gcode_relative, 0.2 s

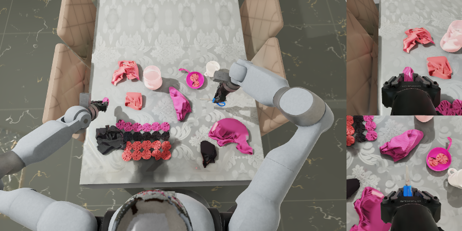R 553 -241 86, 4 22 -97, 98 -19 0, 23. L 561 311 80, 59 -10 -80, -16 -99 0, 25. Camera 56 -40 1236, 34 1 -94, -2 -100 -1

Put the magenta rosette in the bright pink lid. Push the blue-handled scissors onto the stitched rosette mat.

T1 G91 G1 X-12.2 Y22.1 Z0.8 A0.1 B0.1 C-4.4 S17.3
T2 G91 G1 X1.4 Y-6.1 Z2.7 A0.2 B-0.5 C-1.7 S17.8
